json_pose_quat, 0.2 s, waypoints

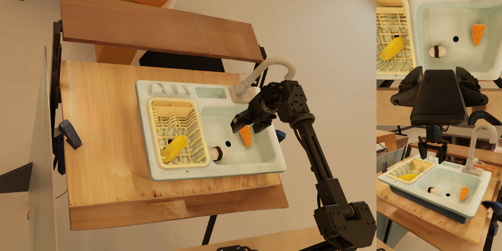R 308 6 154, -4 1 -100, 3 -100 -1, 56. Camera -12 501 780, 41 -44 -80, -18 -90 40
{"arm": {"position": [0.308, 0.006, 0.154], "rotation": [0.004, -1.000, -0.014, 0.022], "gripper": 0.056}}

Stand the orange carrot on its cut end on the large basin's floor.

{"arm": {"position": [0.310, -0.001, 0.147], "rotation": [0.003, -1.000, -0.013, 0.011]}}
